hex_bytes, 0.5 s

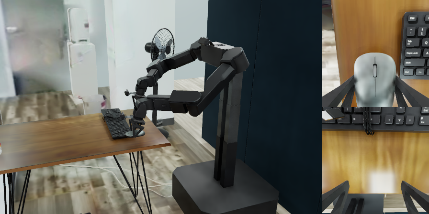R -156 715 1955, -21 97 -8, -34 0 94, 84. L -152 742 1604, -27 96 -9, -31 0 95, 60. Camera 795, 0 34 94, 100 0 0

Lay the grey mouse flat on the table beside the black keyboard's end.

8008008008008008002859C17DA901800804815819
